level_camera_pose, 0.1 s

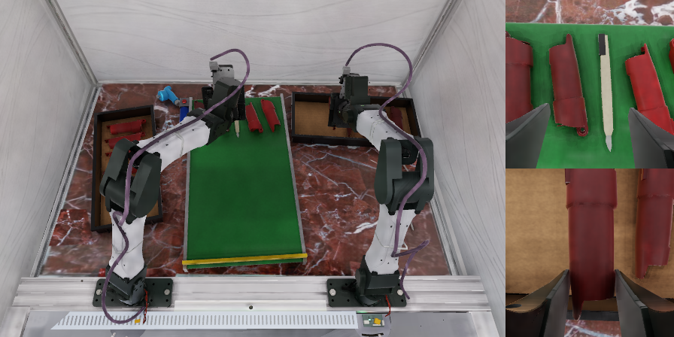R 287 872 702, 1 71 70, 100 1 -3, 37. L -67 807 695, 1 49 87, 100 -5 2, 64. Camera 952, 1 86 51, 100 -1 0
R572718425501571570600501497037 L483702424501549587600495502064

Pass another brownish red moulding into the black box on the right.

R575716429506566575600501492016 L479711425480549585597500523064
